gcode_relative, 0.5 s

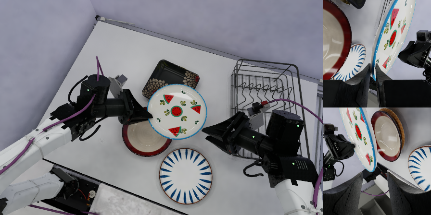R 314 -102 203, 29 77 -56, -25 -51 -82, 40. L 313 101 173, 49 -69 -53, 35 -40 85, 8. Camera 155 -5 774, 31 11 -94, 33 -94 0

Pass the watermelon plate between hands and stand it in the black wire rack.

T1 G91 G1 X3.1 Y2.1 Z-3.0 A-0.7 B0.0 C-0.1 S39.8
T2 G91 G1 X0.3 Y0.2 Z1.2 A0.0 B-0.3 C-0.1 S0.0
